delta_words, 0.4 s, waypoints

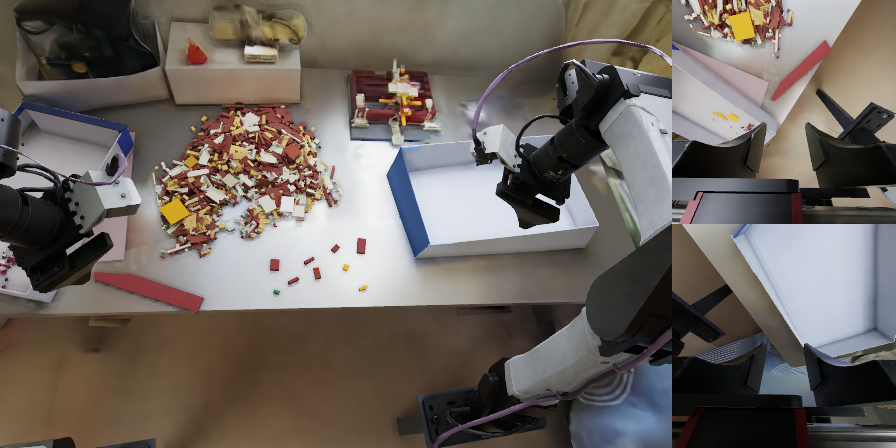R 389 559 354, -13 99 4, 34 0 94, 59. L -291 570 232, 29 93 22, 52 4 -85, 63. Camera 726, 11 88 47, 99 -12 0

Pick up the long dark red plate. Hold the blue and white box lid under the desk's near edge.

R right 27 down 53 away 3 tipnear 7 ccw 24 tipright 6 close 9 L right 33 down 55 away 6 tipnear 1 cw 27 tipright 1 close 8
